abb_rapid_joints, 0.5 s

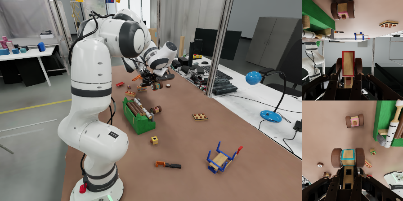R joints 43 15 1 -111 44 143 101, 452 9 246, -2 57 -82, -100 -4 0, 32. L joints -8 26 -23 -126 -112 116 -23, 451 30 210, 4 -100 -6, 100 4 -1, 31. Camera 53 -936 716, 30 79 -53, 93 -36 0
T_ROB_R: MoveAbsJ [43.1,14.7,1.1,-111.4,43.6,143.4,100.6], vmax, fine, tool0;
T_ROB_R: g_MoveTo 32.3;
T_ROB_L: MoveAbsJ [-8.4,26.4,-23.1,-125.8,-112.1,116.0,-22.8], vmax, fine, tool0;
T_ROB_L: g_MoveTo 31.3;

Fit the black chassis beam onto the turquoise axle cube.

T_ROB_R: MoveAbsJ [43.4,13.8,0.6,-112.5,42.4,144.0,102.1], vmax, fine, tool0;
T_ROB_R: g_MoveTo 0.0;
T_ROB_L: MoveAbsJ [-7.8,26.0,-23.3,-126.5,-112.4,115.6,-22.4], vmax, fine, tool0;
T_ROB_L: g_MoveTo 0.0;
